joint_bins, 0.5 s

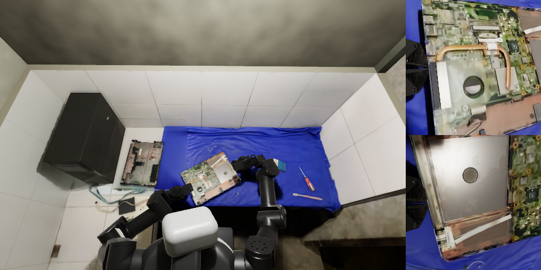R joints -35 -25 14 -53 43 -31 70, 541 -241 37, 20 44 -88, 90 27 34, 0. L joints -11 34 -48 -126 -12 71 -32, 367 63 40, 35 -36 -86, -90 -39 -21, 0. Camera 80 -48 1343, 47 1 -88, 2 -100 0

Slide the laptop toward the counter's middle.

130 133 132 122 128 128 133 0 151 133 135 108 125 138 140 0
